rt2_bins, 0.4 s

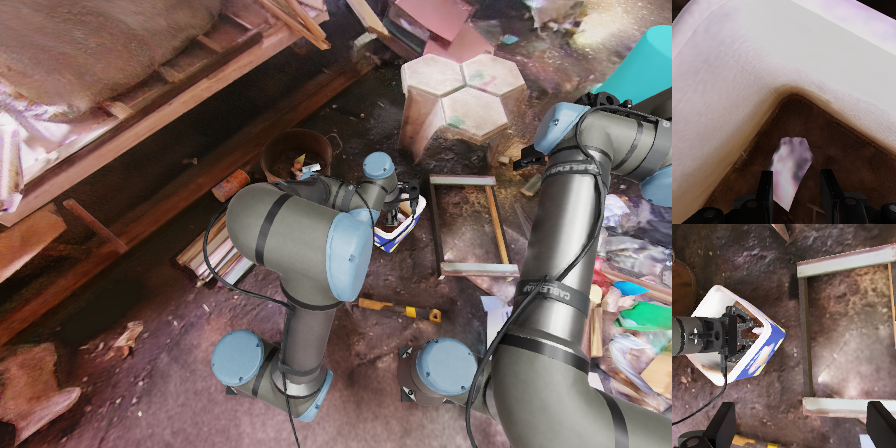R 377 -398 412, 26 31 -91, -2 -94 -33, 87. L 474 -168 37, 6 -32 -95, -99 8 -9, 35. Camera -106 18 1016, 49 1 -87, 4 -100 1

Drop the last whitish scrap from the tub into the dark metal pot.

0 128 128 128 128 128 128 1 127 129 127 132 128 123 154
